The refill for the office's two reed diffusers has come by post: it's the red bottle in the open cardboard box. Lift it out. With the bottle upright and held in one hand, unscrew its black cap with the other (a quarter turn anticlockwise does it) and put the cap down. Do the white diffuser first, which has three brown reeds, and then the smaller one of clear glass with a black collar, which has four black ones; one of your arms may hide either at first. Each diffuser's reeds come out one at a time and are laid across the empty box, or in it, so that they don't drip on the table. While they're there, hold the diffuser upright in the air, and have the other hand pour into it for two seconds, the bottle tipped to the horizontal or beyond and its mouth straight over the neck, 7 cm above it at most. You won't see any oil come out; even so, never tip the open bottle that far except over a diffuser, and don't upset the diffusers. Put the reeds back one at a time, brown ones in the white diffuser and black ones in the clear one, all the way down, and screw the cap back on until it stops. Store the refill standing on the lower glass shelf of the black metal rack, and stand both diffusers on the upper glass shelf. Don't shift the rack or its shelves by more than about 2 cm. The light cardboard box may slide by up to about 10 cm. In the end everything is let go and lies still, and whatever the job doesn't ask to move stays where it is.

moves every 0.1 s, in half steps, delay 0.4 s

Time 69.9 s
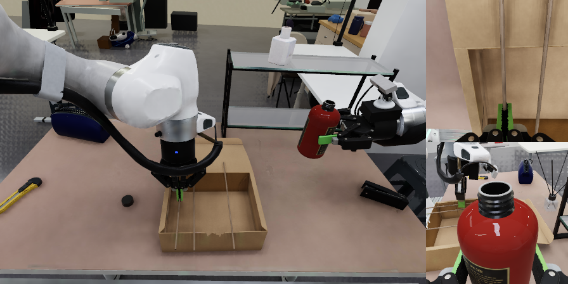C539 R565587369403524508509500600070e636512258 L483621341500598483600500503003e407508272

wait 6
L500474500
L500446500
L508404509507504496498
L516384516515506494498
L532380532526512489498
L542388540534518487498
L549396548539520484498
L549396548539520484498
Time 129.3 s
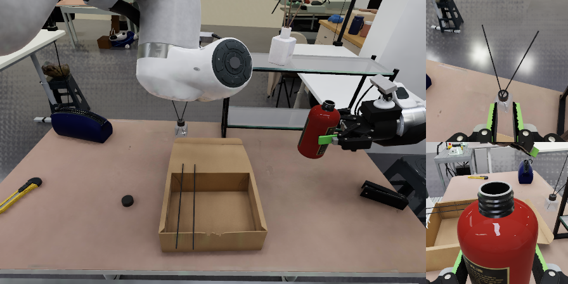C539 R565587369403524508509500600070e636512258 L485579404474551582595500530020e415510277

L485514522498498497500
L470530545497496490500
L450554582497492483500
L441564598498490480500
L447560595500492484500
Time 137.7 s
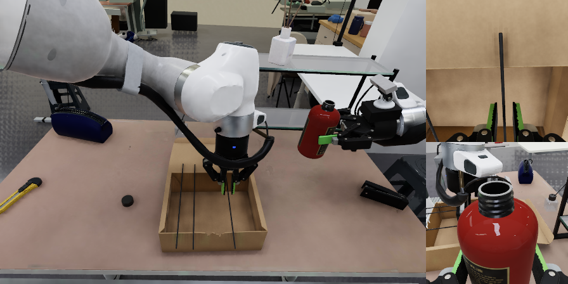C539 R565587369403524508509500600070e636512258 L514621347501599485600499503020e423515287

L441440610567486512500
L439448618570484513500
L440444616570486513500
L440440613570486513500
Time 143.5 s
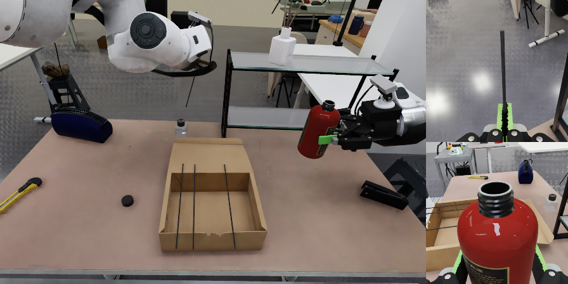C539 R565587369403524508509500600070e636512258 L490574443525549584591518463003e414519301

L529538370464482509498
L533540373459482505498
L536540378456480504498
L542546381452480500498
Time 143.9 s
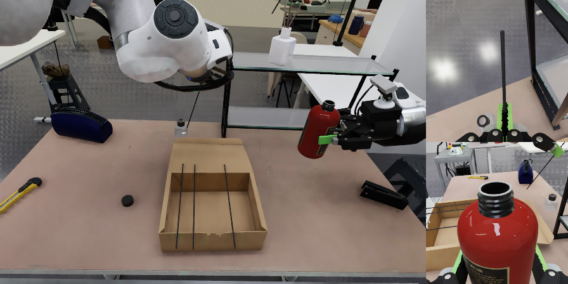C539 R565587369403524508509500600070e636512258 L496580416510566575594519471003e414512286

L548550382449480499498
L551554388444478495498
L552556389440478493498
L555554392439478491498
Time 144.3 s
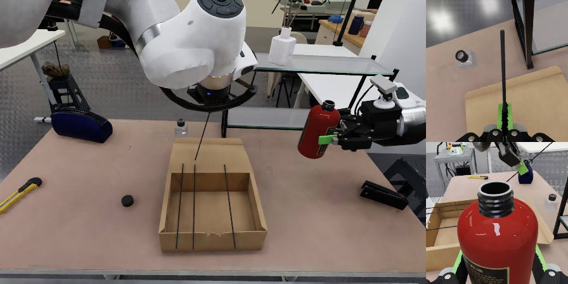C539 R565587369403524508509500600070e636512258 L502589389498585553597515479002e416511279

L555552395442478492498
L545552414455482494498
L537554432465486495498
L520558463479492496498
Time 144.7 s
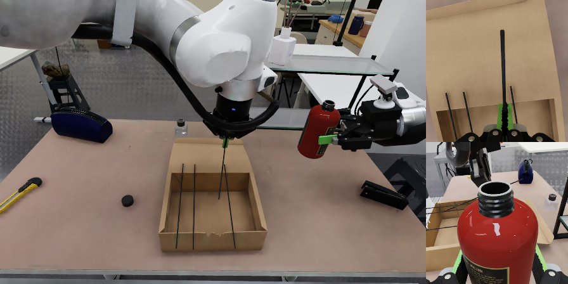C539 R565587369403524508509500600070e636512258 L512600365496599514599506491002e421513285

L512564481489498497498
L506552494
L502540496
L502514499
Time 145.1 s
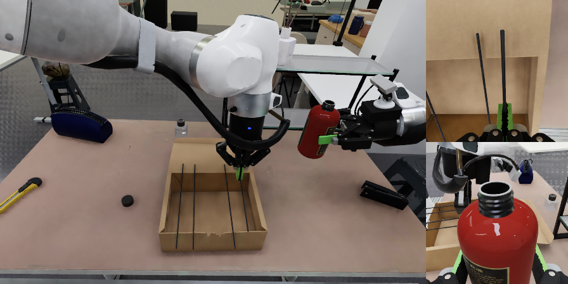C539 R565587369403524508509500600070e636512258 L520612349500599484600501502002e426517292

L503504501
hold
hold
hold
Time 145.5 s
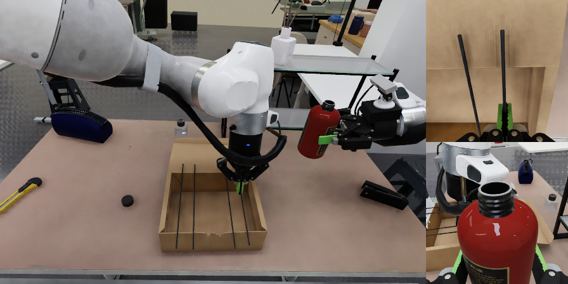C539 R565587369403524508509500600070e636512258 L521621347501598481600500502002e427519295

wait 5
L500502500500500500518
L500500500500500500518
L500500500500500500516
L500500500500500500507
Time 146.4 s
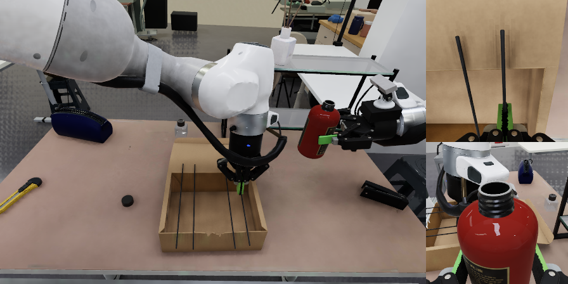C539 R565587369403524508509500600070e636512258 L522622347501598481600500502002e427519295

hold
hold
hold
hold
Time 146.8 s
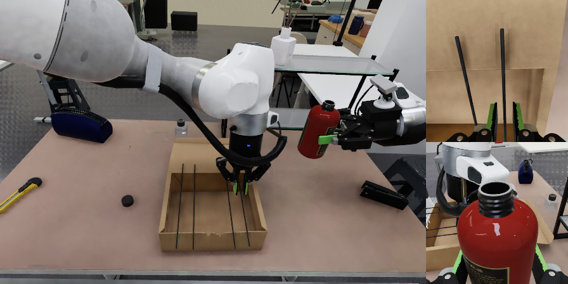C539 R565587369403524508509500600070e636512258 L522622347501598481600500502021e427519295

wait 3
L500474500
L500446500
L472426528505514488540
L444430555508530477540
L415462584510542469540
L412484588511548466539
L417494587511548463531
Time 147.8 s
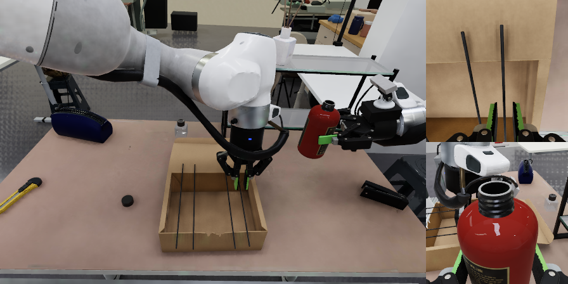C539 R565587369403524508509500600070e636512258 L521615348502598482600498500022e426518293

L415492588513548462522
L416492590516548463514
L421500592517548462505
L424510597522546462500
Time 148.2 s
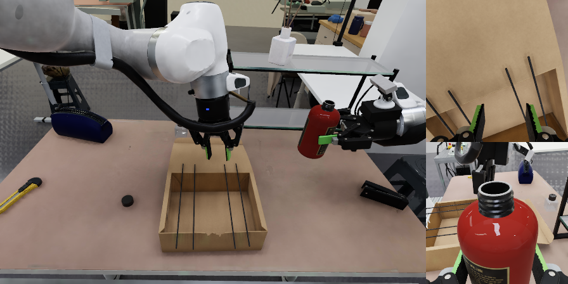C539 R565587369403524508509500600070e636512258 L505607365518597486592478469054e417513288

L426514600525544460500
L434524598530540460500
L439528598534538459500
L444540599539534459500
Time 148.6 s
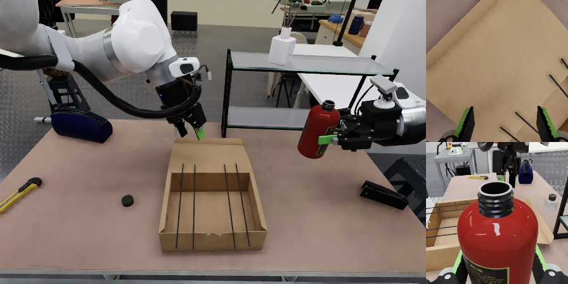C539 R565587369403524508509500600070e636512258 L487606385539591488567463436072e411513290

L449542599540532458500
L454546596539528459500
L458542591537526460500
L467534575531522466500
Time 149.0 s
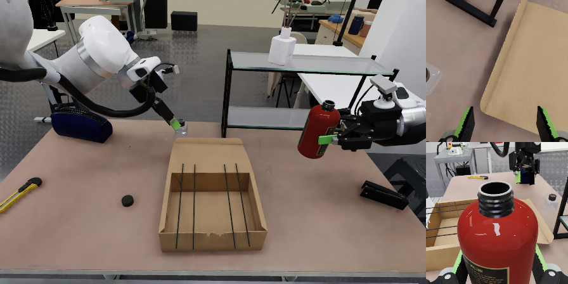C539 R565587369403524508509500600070e636512258 L472612406560579493534467412072e406518301

L472526563525518472500
L483514542520514482500
L488508532513508486500
L496500514506504494500
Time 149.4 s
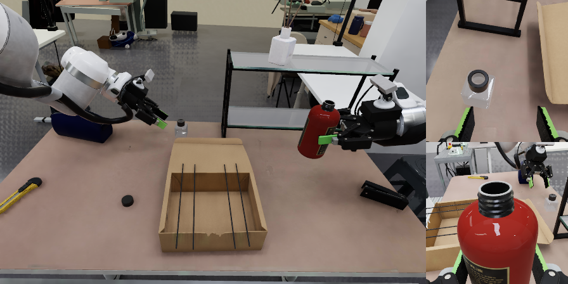C539 R565587369403524508509500600070e636512258 L462622424579561499508488401072e399529317

L500496504
L502494499
hold
hold
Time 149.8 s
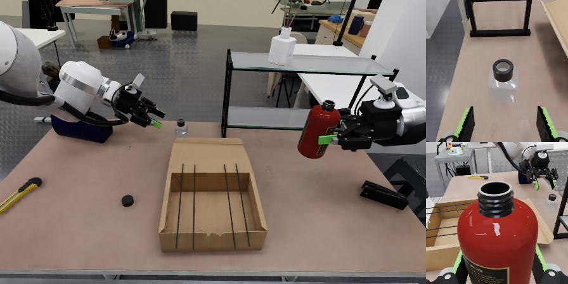C539 R565587369403524508509500600070e636512258 L458626432586551498499499400072e394538326

hold
L519508501500506500500
L539518503500510500500
L557530506499510498500
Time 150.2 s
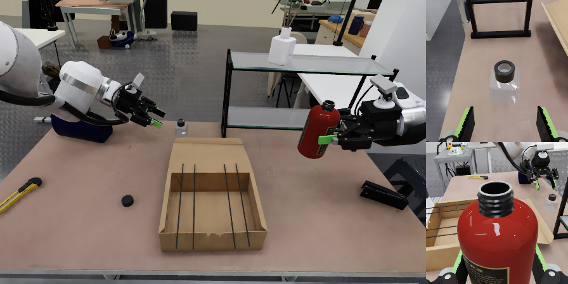C539 R565587369403524508509500600070e636512258 L458625433586550498498500400072e394539327

L559534505499506498500
L553532500
L550528499
L537520500
L526516501
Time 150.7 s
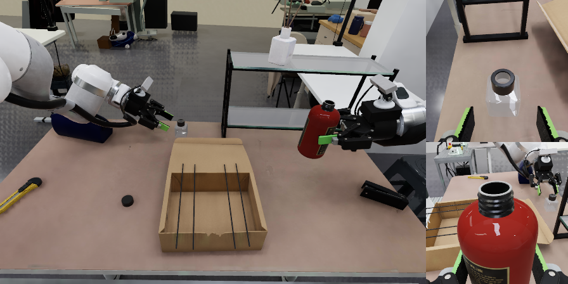C539 R565587369403524508509500600070e636512258 L467629432586550493492500400072e396543330

L511506503500500500460
L505502504500500500460
L502500503500500500460
L499500503500500500460
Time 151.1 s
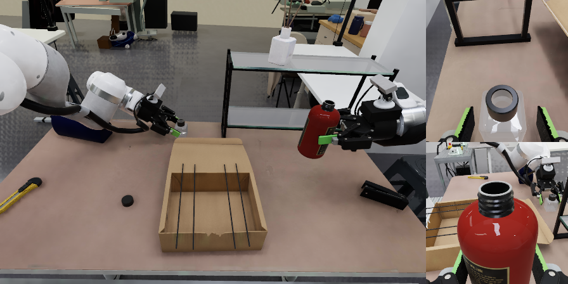C539 R565587369403524508509500600070e636512258 L476635432586550492491499400072e399546332

L500502500500500500460
L500500500500500500460
L500500500500500500460
L500500500500500500460
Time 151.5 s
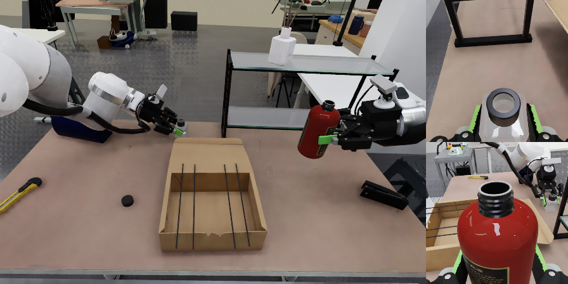C539 R565587369403524508509500600070e636512258 L477635432586550492491499400048e399547332

hold
hold
hold
hold
